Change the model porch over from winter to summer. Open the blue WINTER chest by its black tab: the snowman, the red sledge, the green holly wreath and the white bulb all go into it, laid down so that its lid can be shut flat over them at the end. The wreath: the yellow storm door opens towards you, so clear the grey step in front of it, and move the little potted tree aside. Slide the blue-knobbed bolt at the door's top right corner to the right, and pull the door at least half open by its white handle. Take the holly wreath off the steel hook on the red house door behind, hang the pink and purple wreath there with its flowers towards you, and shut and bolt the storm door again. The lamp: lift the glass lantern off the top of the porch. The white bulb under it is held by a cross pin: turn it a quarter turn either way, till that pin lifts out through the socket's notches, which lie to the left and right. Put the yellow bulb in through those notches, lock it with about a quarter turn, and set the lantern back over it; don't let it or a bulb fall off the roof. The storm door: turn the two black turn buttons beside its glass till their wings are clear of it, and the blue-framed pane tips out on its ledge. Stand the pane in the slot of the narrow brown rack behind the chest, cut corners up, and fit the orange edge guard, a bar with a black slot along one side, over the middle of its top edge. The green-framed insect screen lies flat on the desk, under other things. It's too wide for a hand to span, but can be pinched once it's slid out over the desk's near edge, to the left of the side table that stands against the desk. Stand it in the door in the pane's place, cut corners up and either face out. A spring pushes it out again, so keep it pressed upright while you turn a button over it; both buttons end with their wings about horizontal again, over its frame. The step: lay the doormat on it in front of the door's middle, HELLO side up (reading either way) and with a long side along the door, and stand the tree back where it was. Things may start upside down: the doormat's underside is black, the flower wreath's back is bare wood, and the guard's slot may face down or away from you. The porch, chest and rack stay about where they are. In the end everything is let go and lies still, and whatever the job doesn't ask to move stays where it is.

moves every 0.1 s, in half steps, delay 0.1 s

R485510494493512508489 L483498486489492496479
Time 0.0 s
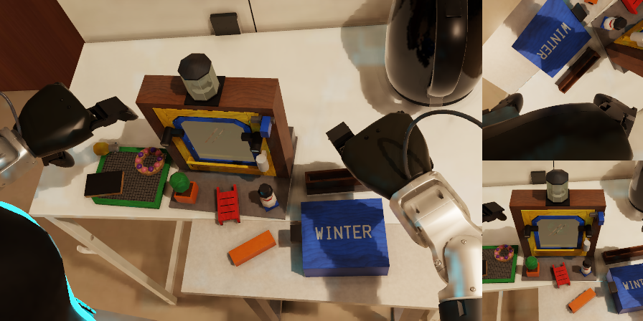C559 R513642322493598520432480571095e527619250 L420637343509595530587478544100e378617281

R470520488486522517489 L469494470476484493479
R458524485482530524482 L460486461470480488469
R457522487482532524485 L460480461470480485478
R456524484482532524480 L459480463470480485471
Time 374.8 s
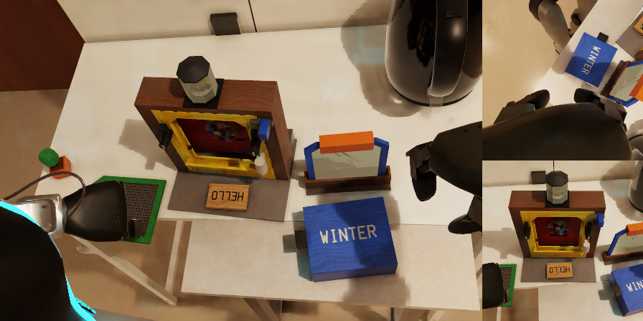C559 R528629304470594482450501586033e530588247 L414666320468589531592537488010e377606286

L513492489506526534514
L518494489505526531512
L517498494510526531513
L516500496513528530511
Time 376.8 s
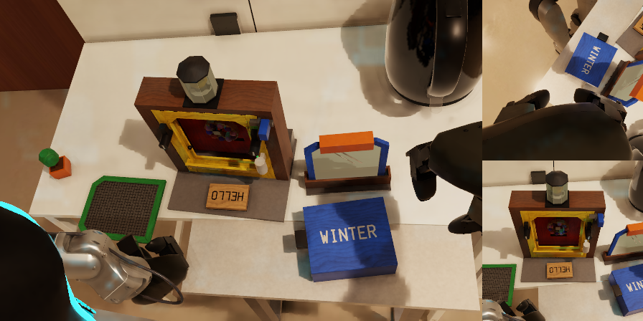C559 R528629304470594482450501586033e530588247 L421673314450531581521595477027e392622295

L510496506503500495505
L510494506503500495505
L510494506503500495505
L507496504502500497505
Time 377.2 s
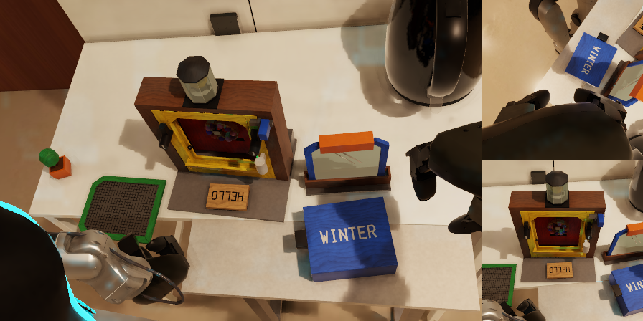C559 R528629304470594482450501586033e530588247 L421673314451531581522595477027e392622295

L505498503501500498505
L503498502501500498505
L502498501501500498505
L501498503500500500505
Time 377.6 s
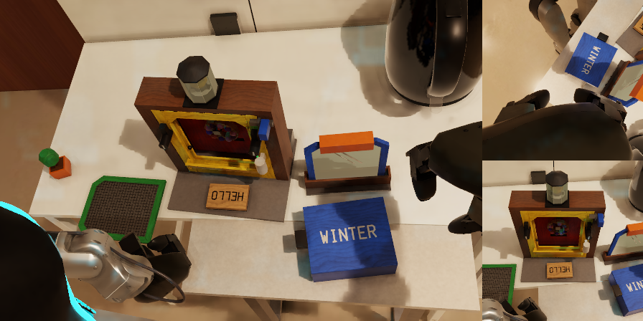C559 R528629304470594482450501586033e530588247 L422673314451531582523595478027e392622296

L499500502500500500505
L497500501499500502505
L498502499499500502505
L498502499499500502505
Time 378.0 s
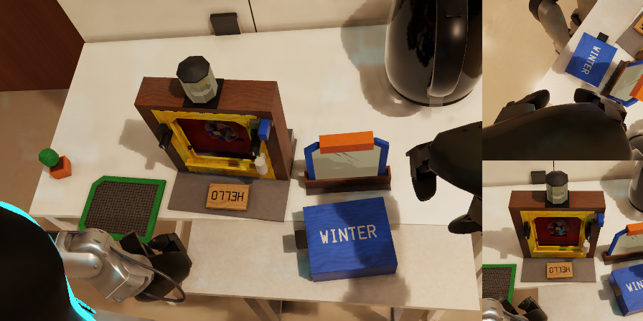C559 R528629304470594482450501586033e530588247 L422673314452531582523595478027e392621296

L497500501500500500505
L498500499500500500505
L501500498498500499505
L501500498498500499505
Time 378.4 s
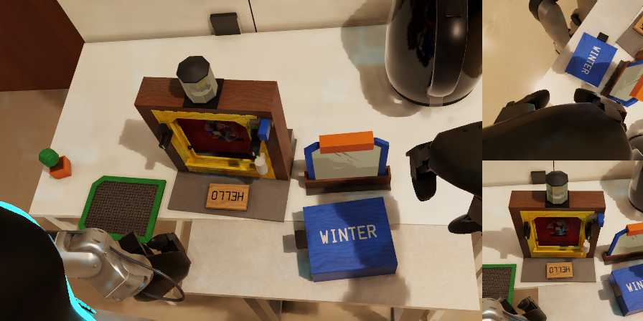C559 R528629304470594482450501586033e530588247 L422673315451531582523595478027e392621296

L501500498500500500505
L494504503500500500505
L484508507500500500505
L481510510500500500505
L483508506502500501505
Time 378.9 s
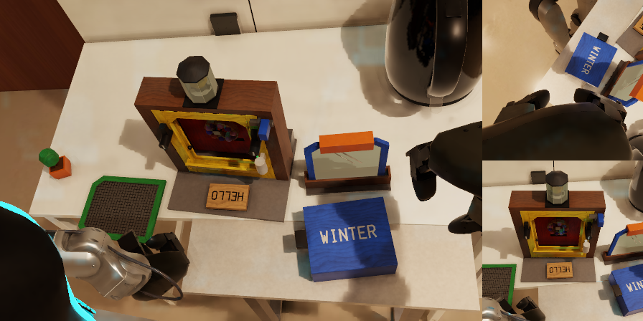C559 R528629304470594482450501586033e530588247 L420673316451531582523595478027e391621295

L489508507500500500505
L489508512500500500505
L488508514501500503505e500484512
L488506516502500501505e502482513
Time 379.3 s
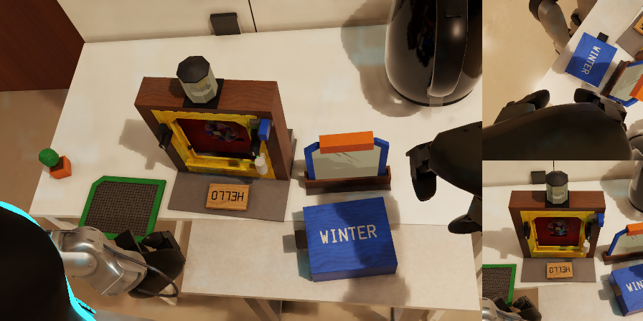C559 R528629304470594482450501586033e530588247 L419674317452532582524595477027e390620296

L488506509499500502505
L488506500497498501505
L495502501499498502505
L496500502502498501471
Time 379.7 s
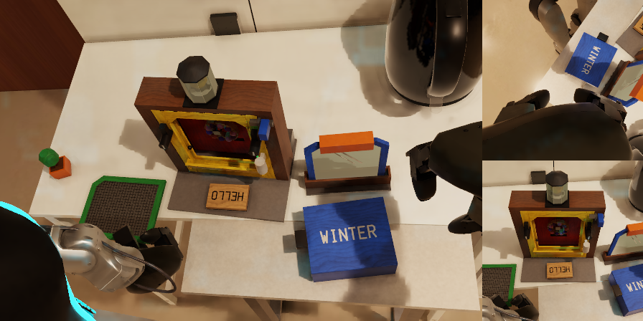C559 R528629304470594482450501586033e530588247 L418675318452531582524595477027e391618297

L496502500499500502471
L497502501500500500482
hold
hold
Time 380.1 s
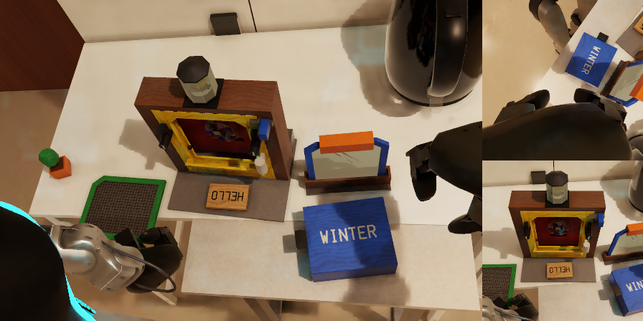C559 R528629304470594482450501586033e530588247 L418675318452531582523595478007e391618297

hold
hold
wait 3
L499480490
L498460480
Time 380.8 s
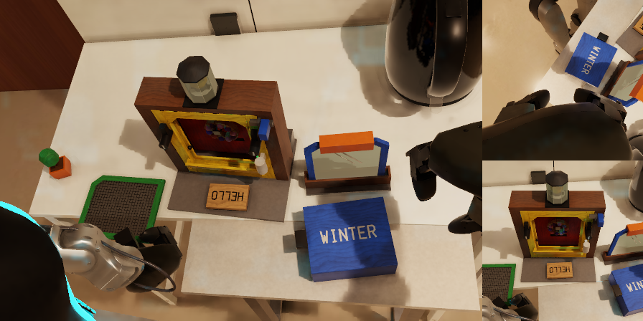C559 R528629304470594482450501586033e530588247 L417675318452531582523595478006e390617297

L503442471496500495498
L507436472493500489498
L506434481485498478498
L508436491478496469499
